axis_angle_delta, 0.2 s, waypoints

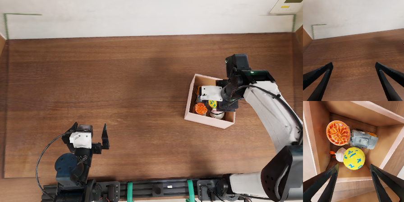R 330 -256 123, 18 -3 -98, 98 -7 18, 73. L 226 241 158, 95 -3 -30, -6 -99 -10, 99. Camera 69 26 794, 36 -1 -93, -3 -100 0

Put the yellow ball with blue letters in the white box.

right position: -2.2 -2.2 4.1; rotation: 0.10 -0.56 -0.82 10.2; gripper: 7.4
left rotation: -0.10 -0.99 -0.09 0.1
